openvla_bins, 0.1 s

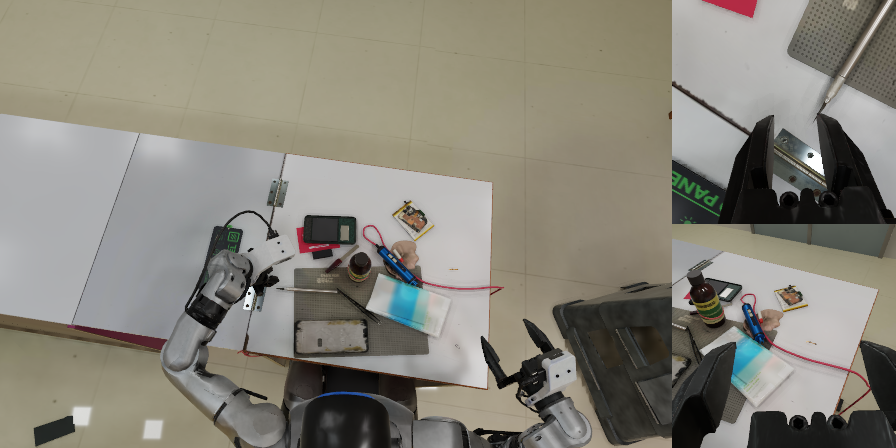R 306 196 794, -35 -75 56, 94 -31 18, 84. L -141 113 988, 37 18 91, 49 79 -36, 29. Camera 1017, 2 -35 -94

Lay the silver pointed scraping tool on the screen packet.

128 128 128 128 128 128 255 140 133 129 131 140 149 85
